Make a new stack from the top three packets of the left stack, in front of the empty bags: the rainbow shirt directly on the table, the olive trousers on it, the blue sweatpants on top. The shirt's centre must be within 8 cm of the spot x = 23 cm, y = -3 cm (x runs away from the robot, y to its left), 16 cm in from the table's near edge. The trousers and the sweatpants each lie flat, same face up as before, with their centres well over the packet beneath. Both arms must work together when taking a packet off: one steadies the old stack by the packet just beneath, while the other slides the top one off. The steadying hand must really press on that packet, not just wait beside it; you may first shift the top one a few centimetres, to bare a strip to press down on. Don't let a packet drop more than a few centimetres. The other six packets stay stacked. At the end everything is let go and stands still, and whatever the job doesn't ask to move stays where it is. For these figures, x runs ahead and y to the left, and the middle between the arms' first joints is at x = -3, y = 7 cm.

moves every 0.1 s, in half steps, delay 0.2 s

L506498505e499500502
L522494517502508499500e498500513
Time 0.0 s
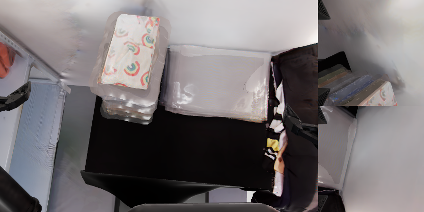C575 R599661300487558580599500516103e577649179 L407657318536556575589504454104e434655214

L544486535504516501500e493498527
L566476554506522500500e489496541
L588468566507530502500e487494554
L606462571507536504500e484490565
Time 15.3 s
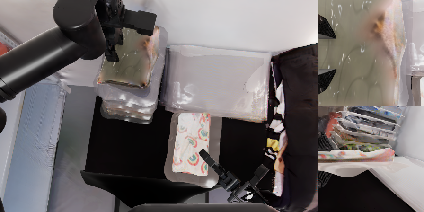C575 R544739268442533575542591492023e592644178 L469679344500600502482502402051e417607278

R498508499
R498508499
R498508501
R498508501
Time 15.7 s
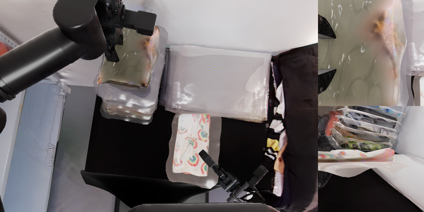C575 R544742267442533575542591492023e591645179 L469679344500600502482502402051e417607278

R496504501
R496500501
R497496503
R497496503
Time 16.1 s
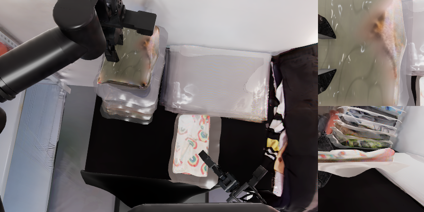C575 R544743267442533575542591492023e590646180 L469679344500600502482502402051e417607278

R496496501
R496496501
hold
hold
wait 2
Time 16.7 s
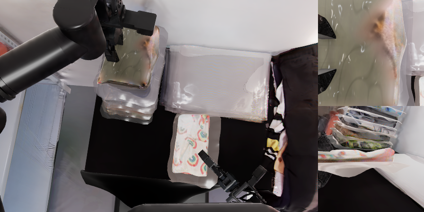C575 R544743267442533575541591492023e590646181 L469679344500600502482502402051e417607278

R502500499500500500540
R504500499500500500540
R505504496499500498540
R507504496499500498540
R511506495498500501540
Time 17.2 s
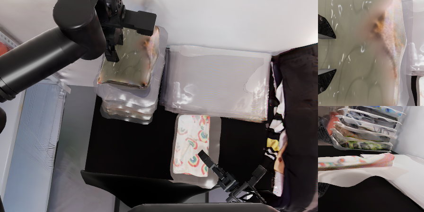C575 R544743267442532575541591493060e590646181 L469679344500600502482502402051e417607278

R514508492498500501532
R524508489499500498518
R532504489499500498507
R541502484
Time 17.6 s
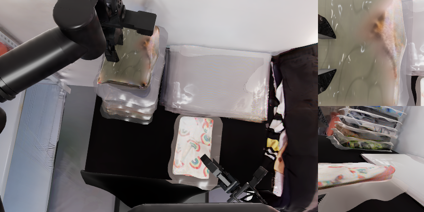C575 R545743266441532575541591493102e591646180 L469679344500600502482502402051e417607278

R543500477
R534462482
R524422489
R509410508
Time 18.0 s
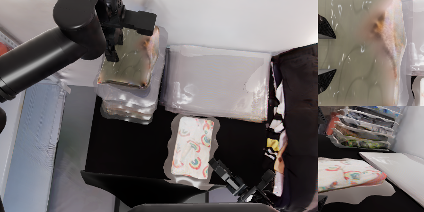C575 R552740264442532575541591493103e596642178 L469679344500600502482502402051e417607278

R497416526
R489418549
R487422556
R484424559
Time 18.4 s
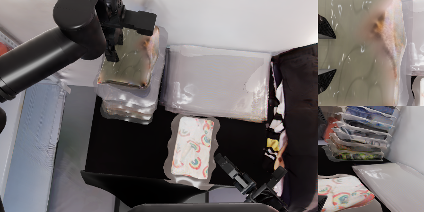C575 R552722270442533575541591492103e605633172 L469679344500600502482502402051e417607278

R486426558
R486424560
R485424563
R490454538
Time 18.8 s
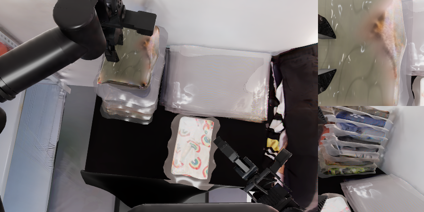C575 R549706282442533575541591492103e610630173 L469679344500600502482502402051e417607278

R500484513
R504504499
R503506497
R503506497
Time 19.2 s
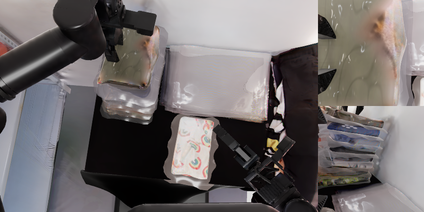C575 R548700287442532575541591493103e612629175 L469679344500600502482502402051e417607278

R502506499
R502504499
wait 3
R495502512501502502500e490510503
R480508545501508504500e467540514
R452506591501512510500e434572538
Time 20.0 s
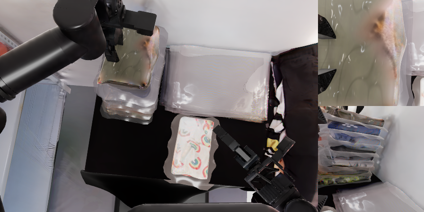C575 R548701288442533575541591492103e609632176 L469679344500600502482502402051e417607278

R413492630503512518500e407594567
R375466657506508521500e389596597
R341436661509502522500e382582618
R329410650511496522500e388558622
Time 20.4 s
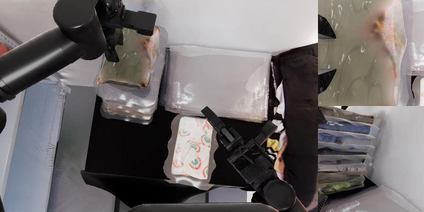C575 R532702310446528579532594488103e594645187 L469679344500600502482502402051e417607278

R344408616509490518500e407534609
R398430571507492510500e440516572
R459468531e475504530
R489494505
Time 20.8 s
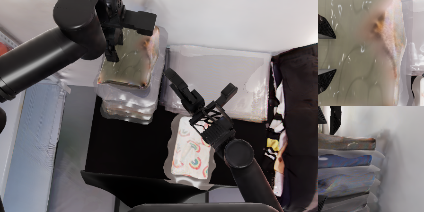C575 R503686333440517578520598495103e577655205 L469679344500600502482502402051e417607278

R496500499
hold
hold
hold
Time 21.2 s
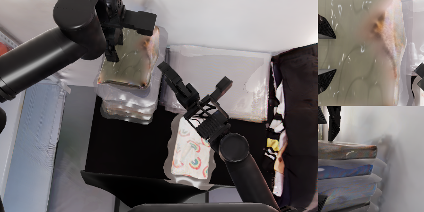C575 R502686334439516578520598495103e575655208 L469679344500600502482502402051e417607278

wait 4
L493492506
L487484512
L459484518
L435488521
L435488521
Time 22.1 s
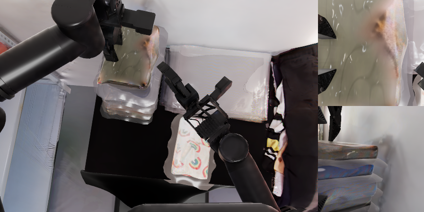C575 R502686334439516578520598495103e575655208 L466679344500600500480500402051e416607278

L459500516
L477510513
L490530507
L495544506
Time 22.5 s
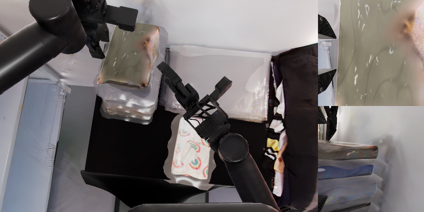C575 R502686334439516578520598495103e575655208 L457680347500600501481501402051e413606276

L528530496
L551510489
L543496498
L537496498
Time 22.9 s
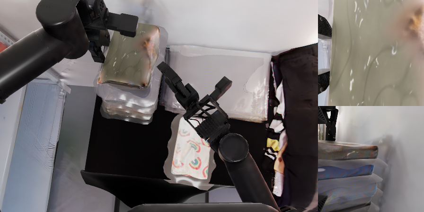C575 R502686334439516578520598495103e575655208 L460687346500600501482501402051e414609276

L537496498
L543496496
L532496497
L517504501
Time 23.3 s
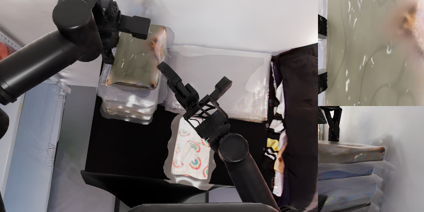C575 R502686334439516578520598495103e575655208 L467687345500600501482501402051e418610278

L505510503
L501510504
L501508504
L502504506
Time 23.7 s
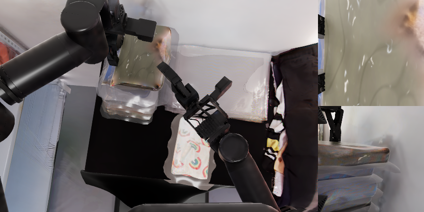C575 R502686334439516578520598495103e575655208 L469690344500600501482500402051e420611278

L501504504
L501506504
L501510504
L501510502
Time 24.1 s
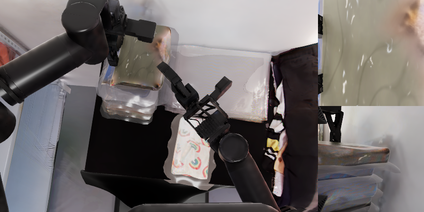C575 R502686334439516578520598495103e575655208 L468690345500600501482501402051e420611278

L501506502
hold
hold
hold
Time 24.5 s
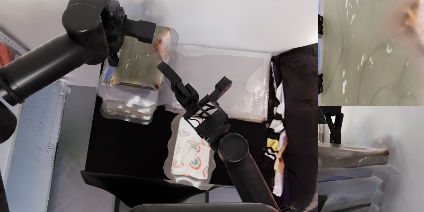C575 R502686334439516578520598495103e574655208 L468691345500600501481501402051e420612278

hold
R494490502500500500460
R488480501500500500460
R488472501500500500460
R494470500500500500460e530496510
R496478499501500502460e531494512
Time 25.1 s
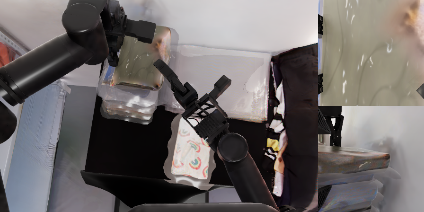C575 R501683335440517578521598494065e575655208 L468691345500600501482501402051e420612278

R495492497502496499460
R513498480500498500460
R531498462501498502460
R541502455501500502460
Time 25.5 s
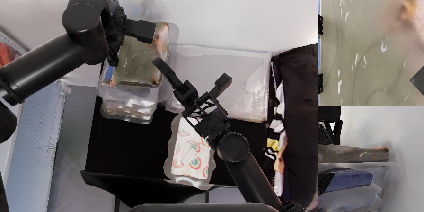C575 R501680333439517578521598495042e580654207 L468691345500600501482501402051e420612278

R546502457
R545498455e549482461
R545500455e550480463
R543502454
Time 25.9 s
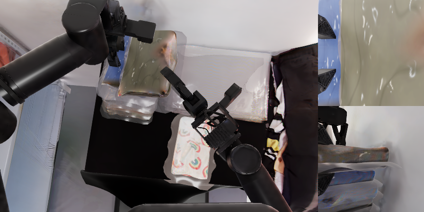C575 R510680325440516578520598495042e587652200 L468691345500600501482501402051e420612278

R541500455
R546500457
R545498455
R545502455
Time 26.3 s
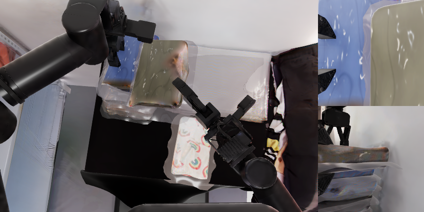C575 R518680316439516578520598495042e595647192 L468691345500600501482501402051e420612278

R543502456
R541510455
R539516455
R533528455499500496490
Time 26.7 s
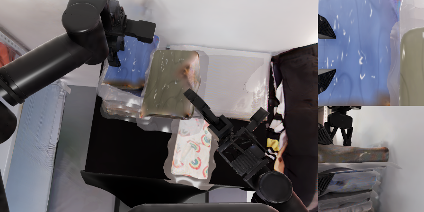C575 R526681307439516578520598496042e601642184 L468691345500600501482501402051e420612278

R529534458498500492490
R522540460498500492490
R518544463498500494490
R516548462498500494490
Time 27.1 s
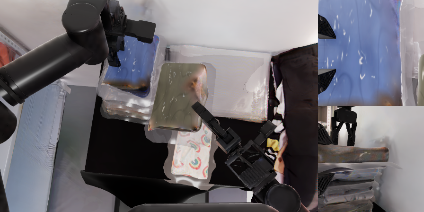C575 R532687298440519577524597495042e604638179 L468691345500600501482501402051e420612278

R516550462498498494490
R516550462498498494490
R517548464498500492490
R514548463496500495490
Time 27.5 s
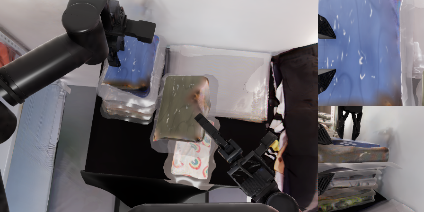C575 R535697291440522577529596495042e605636176 L468691345500600501482501402051e420612278

R512546461498500494490
R514548463498500494490
R512548461497498497490
R514548463498498494490
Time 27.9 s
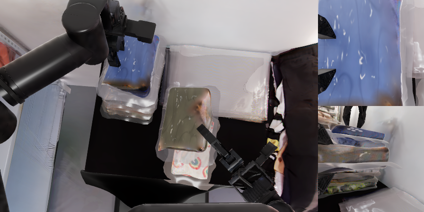C575 R538707284441526577533594493042e604636175 L468691345500600501482501402051e420612278

R515546464498500494490
R514546463498500494490
R514546463498500494490
R512548463498500494490
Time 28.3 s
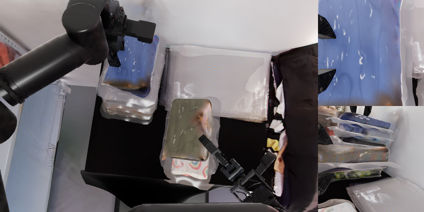C575 R541716277442529576538592493042e602636173 L468691345500600501482501402051e420612278

R511546466498500494490
R506528479
R505524488
R505524490
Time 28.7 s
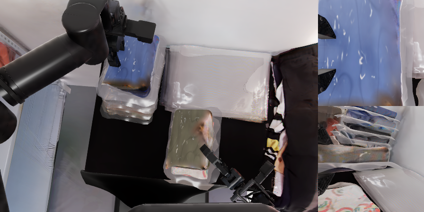C575 R543725270443533575541591491042e600637173 L468691345500600501482501402051e420612278

R505526490
R503514497
R502512499
R500512500
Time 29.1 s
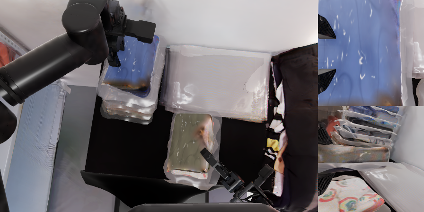C575 R544730268443533575541591491042e598639174 L468691345500600501482501402051e420612278

R499512498
R500510500
R502510499
R502508499
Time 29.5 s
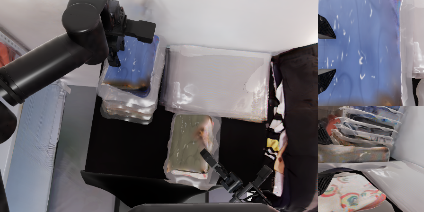C575 R544733268443533575541591492042e597640175 L468691345500600501482501402051e420612278

R501508498
R500504500
hold
hold
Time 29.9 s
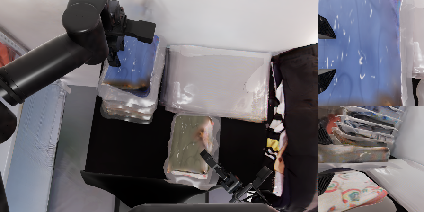C575 R544735267443533575541591491042e596641175 L468691345500600501482501402051e420612278

hold
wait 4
R502500499500500500540
R504500499500500500540
R506502498499500498540
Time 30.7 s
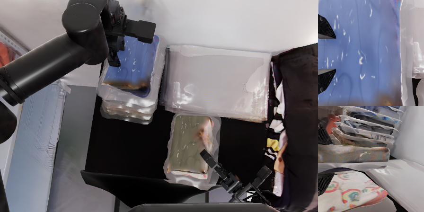C575 R544734267443532575541591492045e596641175 L468691345500600501482501402051e420612278

R507504496499500498539
R510506493500500500525
R512508492500500500515
R522506489498500499505
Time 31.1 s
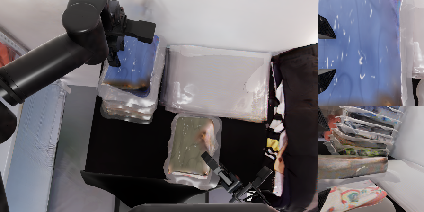C575 R545734267443532575541591493098e596641175 L468691345500600501482501402051e420612278

R530502487
R538500481
R541500476
R534462480
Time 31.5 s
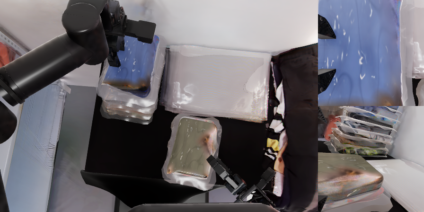C575 R550734265443532575541591493103e599638174 L468691345500600501482501402051e420612278

R523422487
R507408508
R496414528
R489418547
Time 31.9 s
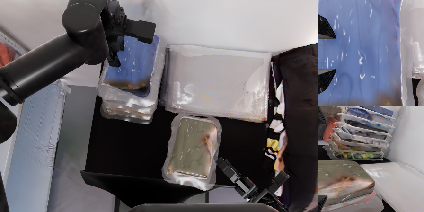C575 R554722265443533575541591492103e606631171 L468691345500600501482501402051e420612278

R485424554
R484424559
R484424561
R483424561
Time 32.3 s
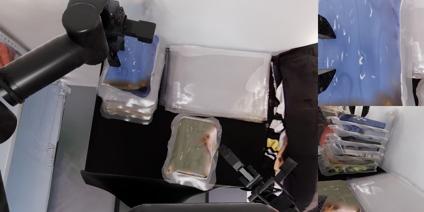C575 R551705276443533575541591491103e613625171 L468691345500600501482501402051e420612278

R483422563
R490452538
R497484511
R501504498
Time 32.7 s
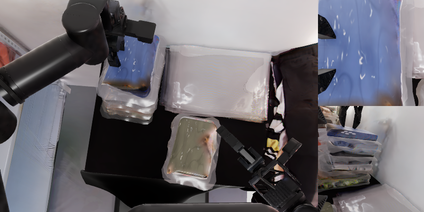C575 R548691288443532576541591493103e617623174 L468691345500600501482501402051e420612278

R501504498
R501504496
hold
hold
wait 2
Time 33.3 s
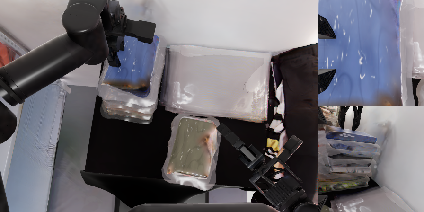C575 R548692287443533575541591492103e616625175 L468691345500600501482501402051e420612278

R502506508e494508502
R503518526502506501500e476530505
R502532556503512503500e454558513
R483542578504514507500e434580530
R457542602505514511500e415594552
R422534617504510515500e401596575
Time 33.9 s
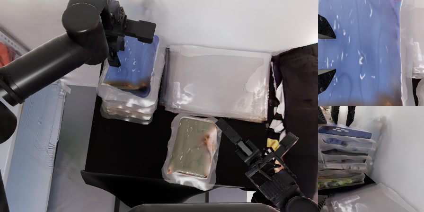C575 R548699296447531579539592490103e608633179 L468691345500600501482501402051e420612278

R385516627503504518500e393588596
R356496628506498519500e391572611
R341472619508492519500e396552614
R344458600506488515500e408530606
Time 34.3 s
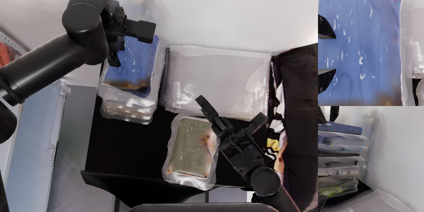C575 R528705319447524582528596490103e589649194 L468691345500600501482501402051e420612278

R370454576505488511500e429516585
R417466545504492507500e457506554
R466484518e484502523
R491496505
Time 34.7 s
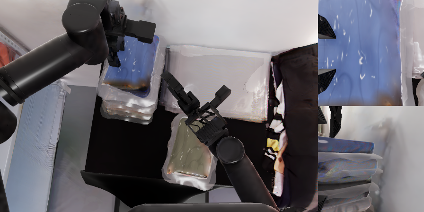C575 R502698334440517578520598494103e574655209 L468691345500600501482501402051e420612278

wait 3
L495492504
L487482506
L458484512
L433488520
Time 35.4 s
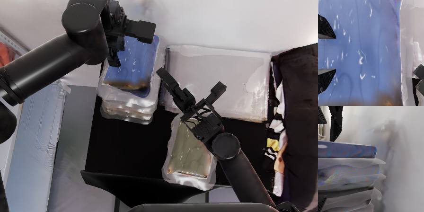C575 R501697334439516578520598495103e573655212 L468691344500600500481500402051e419611277

L445488520
L469498515
L485510513
L488526510
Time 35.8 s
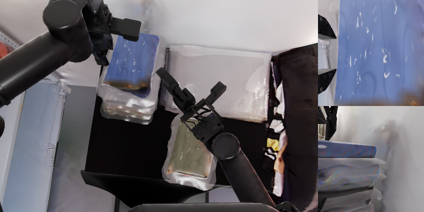C575 R501697334439516578520598495103e573655212 L458691346500600500481500402051e415611276

L495536506
L530524497
L555508490
L547496497
